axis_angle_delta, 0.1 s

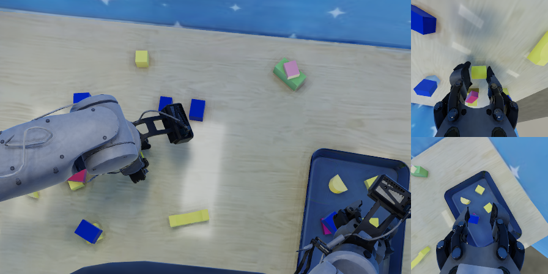R 312 -271 123, 62 -35 -71, -50 -87 -1, 47. L 364 147 37, 5 -8 -100, -87 -50 0, 32. Camera 197 -4 1020, 23 3 -97, 14 -99 0

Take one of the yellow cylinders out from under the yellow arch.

right position: 0.0 0.0 0.0; rotation: 0.36 -0.65 -0.67 0.1; gripper: 4.8
left position: 0.0 0.0 -1.2; rotation: 0.06 0.99 -0.13 0.5; gripper: 1.4
